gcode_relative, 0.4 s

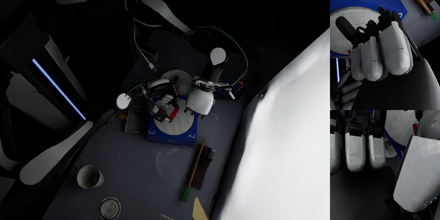R 433 89 185, 41 -21 -89, -11 -98 18, 50, tips 43 110 73, 47 34 79, 26 77 10, 41 75 -2, 54 74 -18. L 504 202 154, -51 35 -79, 3 -91 -42, 23, tips 40 -95 74, 40 -45 77, 23 -72 14, 36 -75 1, 53 -72 -12. Camera 560 -223 948, -18 37 -91, 90 44 0

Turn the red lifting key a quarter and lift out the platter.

T1 G91 G1 X-0.4 Y9.2 Z-5.9 A-4.2 B-4.8 C6.5 S0.0
T2 G91 G1 X0.0 Y0.0 Z0.0 A0.0 B0.0 C0.0 S19.4
